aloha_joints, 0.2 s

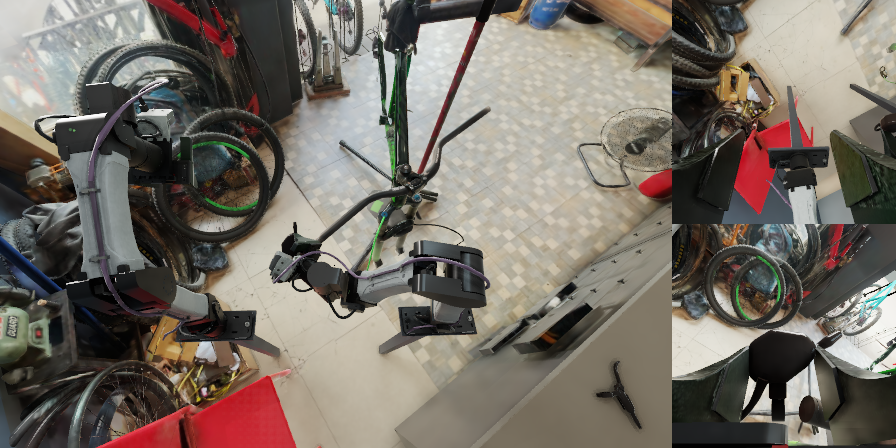R joints 80 101 39 51 34 -32, 184 97 1147, 69 71 -15, 63 -49 61, 62. L joints 11 86 109 -87 6 11, 277 350 1324, 46 -2 -89, -3 -100 1, 87. Camera -138 -6 1908, 45 -3 -89, -3 -100 1
[0.187, 1.500, 1.903, -1.514, 0.107, 0.190, 1.00, 1.392, 1.754, 0.677, 0.898, 0.594, -0.555, 0.71]

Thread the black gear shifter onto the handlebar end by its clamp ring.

[0.187, 1.500, 1.903, -1.514, 0.107, 0.190, 1.00, 1.399, 1.728, 0.690, 0.877, 0.616, -0.542, 0.25]
